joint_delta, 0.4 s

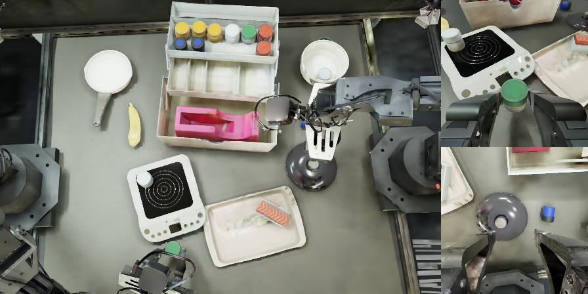R joints -12 -14 36 -2 67 0, 56 -208 140, 2 3 -100, 99 -17 1, 46. L joints -50 36 7 51 86 -137, -162 102 55, 78 -33 -53, -39 -92 1, 32. Camera -185 -2 943, 27 -1 -96, -4 -100 0

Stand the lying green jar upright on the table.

R563527620502376518501 L495499509507501500487
